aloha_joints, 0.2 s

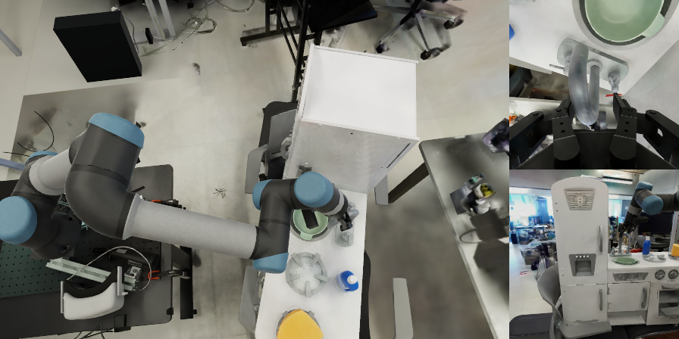R joints -192 -40 59 -138 -82 160, 915 -20 236, 49 4 -87, -16 99 -4, 46. Camera 633 -270 1133, 3 41 -91, 100 -7 0
[-3.348, -0.699, 1.036, -2.404, -1.430, 2.797, 0.54]

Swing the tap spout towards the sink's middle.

[-3.332, -0.702, 1.032, -2.406, -1.433, 3.045, 0.54]
